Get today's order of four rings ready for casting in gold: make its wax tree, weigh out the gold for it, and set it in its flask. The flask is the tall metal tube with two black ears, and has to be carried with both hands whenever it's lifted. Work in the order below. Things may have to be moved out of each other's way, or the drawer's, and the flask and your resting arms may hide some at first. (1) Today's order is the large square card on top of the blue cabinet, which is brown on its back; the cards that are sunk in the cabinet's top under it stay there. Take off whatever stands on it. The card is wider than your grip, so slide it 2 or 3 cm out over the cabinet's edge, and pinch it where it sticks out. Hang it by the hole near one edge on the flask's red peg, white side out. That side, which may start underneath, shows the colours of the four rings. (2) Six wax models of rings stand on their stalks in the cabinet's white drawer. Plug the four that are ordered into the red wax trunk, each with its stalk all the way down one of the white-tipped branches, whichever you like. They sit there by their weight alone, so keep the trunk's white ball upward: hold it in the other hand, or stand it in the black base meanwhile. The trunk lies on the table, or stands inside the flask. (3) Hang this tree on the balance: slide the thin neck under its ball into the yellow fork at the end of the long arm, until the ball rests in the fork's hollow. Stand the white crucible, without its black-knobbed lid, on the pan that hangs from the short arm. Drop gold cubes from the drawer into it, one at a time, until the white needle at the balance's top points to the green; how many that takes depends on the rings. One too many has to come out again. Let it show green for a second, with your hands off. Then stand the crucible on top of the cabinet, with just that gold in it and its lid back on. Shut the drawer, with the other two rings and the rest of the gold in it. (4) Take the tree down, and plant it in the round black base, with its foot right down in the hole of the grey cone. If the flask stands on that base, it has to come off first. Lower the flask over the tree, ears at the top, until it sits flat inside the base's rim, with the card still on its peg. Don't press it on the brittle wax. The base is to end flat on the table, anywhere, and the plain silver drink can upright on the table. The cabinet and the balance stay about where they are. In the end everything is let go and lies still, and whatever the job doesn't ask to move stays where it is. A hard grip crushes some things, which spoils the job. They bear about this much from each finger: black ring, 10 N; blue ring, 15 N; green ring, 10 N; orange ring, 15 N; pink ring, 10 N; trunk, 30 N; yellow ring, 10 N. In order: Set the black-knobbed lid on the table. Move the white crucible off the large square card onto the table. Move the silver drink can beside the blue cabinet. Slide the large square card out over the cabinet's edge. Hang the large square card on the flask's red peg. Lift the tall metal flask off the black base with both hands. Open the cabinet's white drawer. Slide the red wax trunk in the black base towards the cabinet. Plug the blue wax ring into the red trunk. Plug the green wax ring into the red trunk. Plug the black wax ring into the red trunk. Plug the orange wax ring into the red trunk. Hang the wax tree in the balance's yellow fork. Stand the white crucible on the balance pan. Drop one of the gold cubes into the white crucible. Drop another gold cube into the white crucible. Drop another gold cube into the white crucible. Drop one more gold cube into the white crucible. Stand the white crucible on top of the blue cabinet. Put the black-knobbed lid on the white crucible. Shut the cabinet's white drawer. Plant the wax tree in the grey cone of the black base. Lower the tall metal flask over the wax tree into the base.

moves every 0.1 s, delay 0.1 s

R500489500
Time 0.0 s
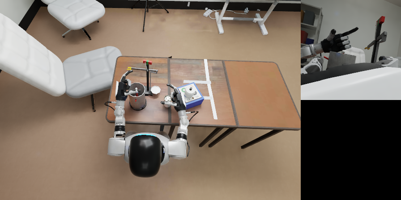C561 R525722387410463523531481593105e542734301 L478696393588457520462459583104e457733311

R500479499
R500476497500502499487
R499479495501503498487
R499485494501504495495
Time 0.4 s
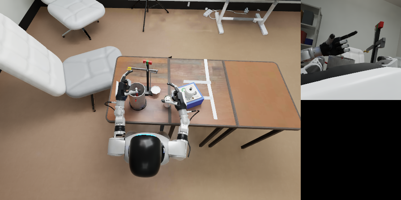C561 R525716386410464524533481593097e543734299 L478696393588457520462459583104e457733311

R500489494501504493500
R501492495501504492500
R502493495501504492500
R505494496501504488486
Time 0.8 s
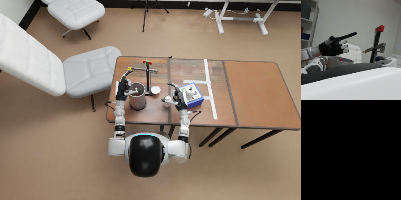C561 R525712384409470528535478591094e544734296 L478696393588457520462459583104e457733311

R508494496501505485486
R514493498501505482494
R519493500501505480500
R526494502498504479488
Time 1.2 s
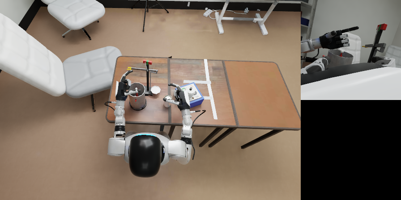C561 R528710383406487532534471589080e549732294 L478696393588457520462459583104e457733311

R529496503496504480488
R538497505493506481481
R543498507491507482485
R534498506494506488495
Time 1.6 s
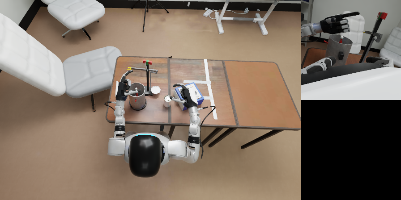C561 R537710383407512534529469590055e558727295 L478696393588457520462459583104e457733311

R534497508494506490485
R539500512492507489484
R546502517490508487500
R547504520490508489500
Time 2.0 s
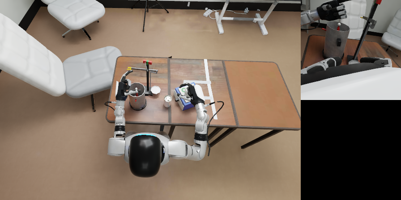C561 R547709386411529536528473592035e565721298 L478696393588457520462459583104e457733311

R538504516492507492500
R534506515492507494500
R531508514492506496500
R530506514493506497500
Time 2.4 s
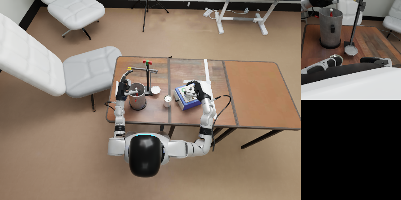C561 R557712391416541536531481593035e569715304 L478696393588457520462459583104e457733311

R526507511493506498500
R521507508493506499500
R519504507494505499500
R518503505495505500500
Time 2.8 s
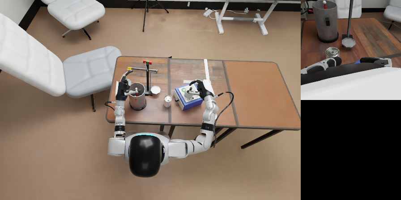C561 R562716395418546535534489594035e570712308 L478696393588457520462459583104e457733311

R517500504497505500500
R515499503498505500500
R514498504498505500500
R515499504497505500500
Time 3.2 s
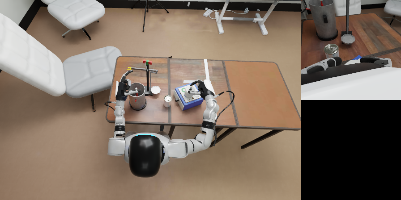C561 R565718396419548534536495593035e570710310 L478696393588457520462459583104e457733311

R514498504497504500500
R513497503498504500500
R511495502500503500500
R510493501501503500500
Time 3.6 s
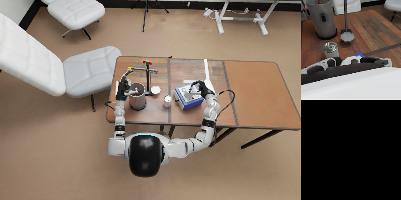C561 R566720397419549533537499593035e570709311 L478696393588457520462459583104e457733311

R509492501502503500500
R509491501502503500500
R509491501502503500500
R507493501
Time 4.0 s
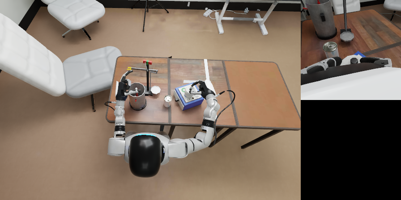C561 R567720397419549534538499592035e570709311 L478696393588457520462459583104e457733311

R505495501
R503497501
R502498500
hold
